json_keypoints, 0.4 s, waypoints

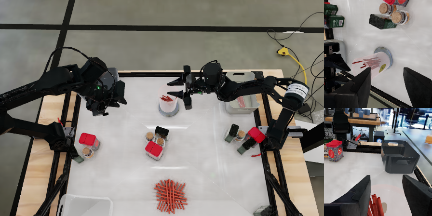R 191 -15 177, 3 98 -19, 100 -1 9, 33. L 90 172 246, -1 -62 -78, -1 78 -62, 34. Camera -305 13 1049, 42 0 -91, 0 -100 -1
{"right": {"points": [187.1, -133.2, 199.1, 164.0, -15.1, 174.4, 217.1, -15.7, 179.3]}, "left": {"points": [92.0, 247.2, 340.1, 90.3, 193.2, 229.6, 90.6, 151.3, 263.1]}}

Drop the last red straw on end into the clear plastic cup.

{"right": {"points": [173.2, -183.5, 236.8, 149.9, -65.3, 212.2, 203.5, -66.0, 217.0]}, "left": {"points": [92.0, 247.4, 339.8, 90.2, 193.3, 229.4, 90.7, 151.3, 263.0]}}
